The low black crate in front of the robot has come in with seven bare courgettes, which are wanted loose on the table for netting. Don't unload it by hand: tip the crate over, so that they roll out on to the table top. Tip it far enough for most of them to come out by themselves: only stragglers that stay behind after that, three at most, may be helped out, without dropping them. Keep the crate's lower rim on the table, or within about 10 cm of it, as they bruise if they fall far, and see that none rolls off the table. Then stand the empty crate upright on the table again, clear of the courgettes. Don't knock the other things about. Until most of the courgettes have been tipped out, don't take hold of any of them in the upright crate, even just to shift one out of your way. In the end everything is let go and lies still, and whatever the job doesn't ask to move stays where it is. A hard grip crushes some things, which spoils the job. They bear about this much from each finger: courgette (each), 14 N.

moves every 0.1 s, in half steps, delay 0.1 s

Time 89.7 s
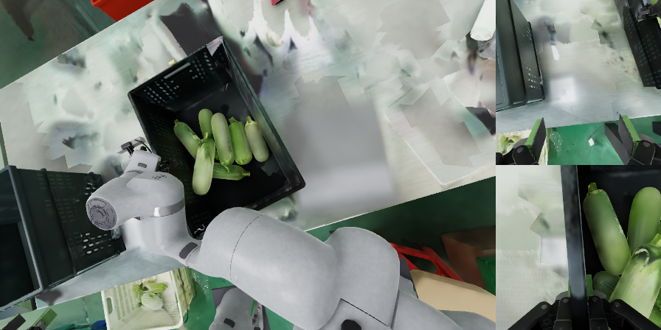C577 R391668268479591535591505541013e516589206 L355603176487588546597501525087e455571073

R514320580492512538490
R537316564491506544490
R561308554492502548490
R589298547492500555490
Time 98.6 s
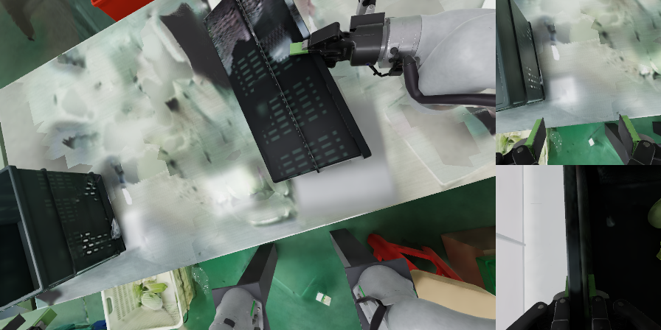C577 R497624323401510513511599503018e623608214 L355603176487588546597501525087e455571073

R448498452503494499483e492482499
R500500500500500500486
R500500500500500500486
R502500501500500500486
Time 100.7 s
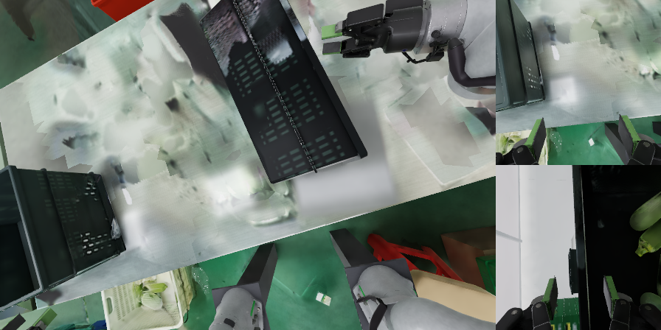C577 R514622326401512510513599504059e626606210 L355603176487588546597501525087e455571073

R503488499
R503494499
hold
hold
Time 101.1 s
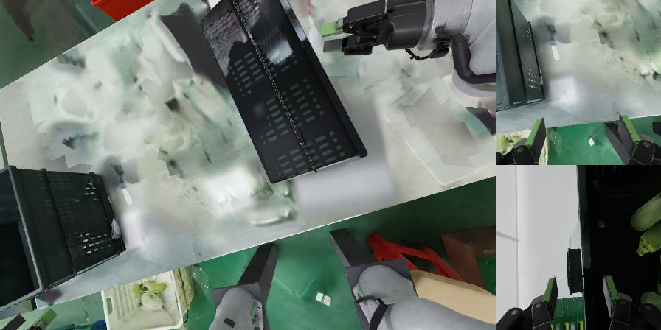C577 R514620326401514510514599505059e625603210 L355603176487588546597501525087e455571073

hold
hold
hold
hold
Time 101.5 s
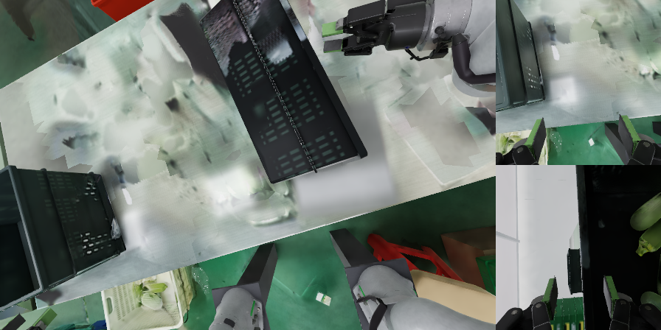C577 R514621327401513510514599504059e625603210 L355603176487588546597501525087e455571073

hold
hold
R506504500500486506460
R513510501496472509460
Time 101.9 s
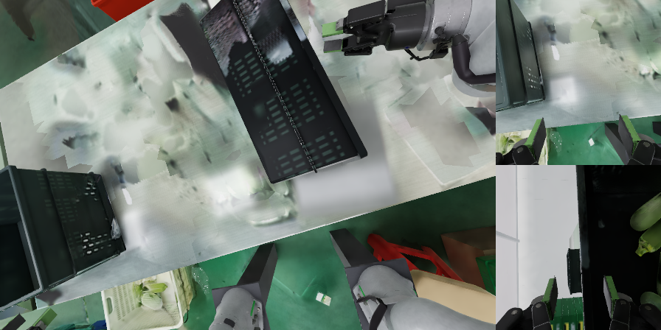C577 R515621326401513510514599505059e624604211 L355603176487588546597501525087e455571073

R516516508495460513460
R515520523492458514460
R507528531492456514474
R504536534492456514481
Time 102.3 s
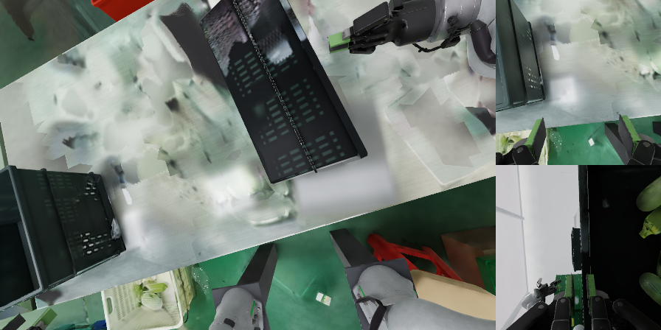C577 R519621323401508490508600504013e621608216 L355603176487588546597501525087e455571073

R492572531489468522493
R483604528485482528500
R450614508481494533500e466604538
R426604486479498537500e486588518
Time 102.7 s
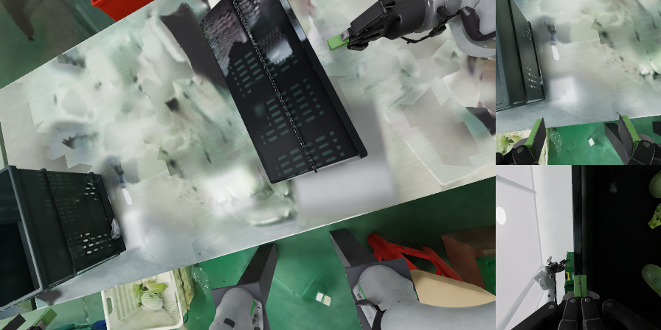C577 R518627325404496474496600501000e611620227 L355603176487588546597501525087e455571073

R387568460479498537500
R353540443480500535500
R327520431482500530500
R316512422484500526500e478508513
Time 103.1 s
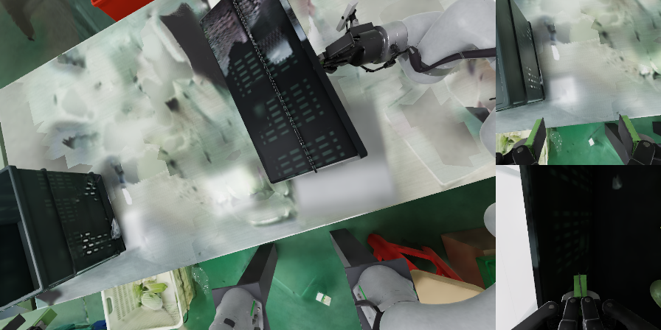C577 R504638321407474474475597492000e609630229 L355603176487588546597501525087e455571073

R322506422487500523500e467498517
R331510426487500516500
R356518435490500509500
R378516444492500505500
